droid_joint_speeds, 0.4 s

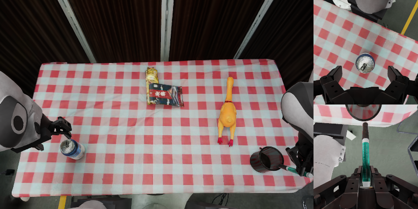R joints 16 -26 -37 -148 -29 86 -57, 198 -423 254, -64 -11 -76, 15 -99 1, 14. L joints 12 -37 12 -164 6 115 125, 248 351 213, -18 -10 -98, -46 89 0, 85. Camera 108 -2 899, 39 3 -92, 5 -100 -1

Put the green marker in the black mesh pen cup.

[0.04, 0.25, -0.06, -0.02, 0.05, 0.27, -0.01, 1.00, 0.00, 0.00, 0.00, 0.00, 0.00, 0.00, 0.00, 0.00]
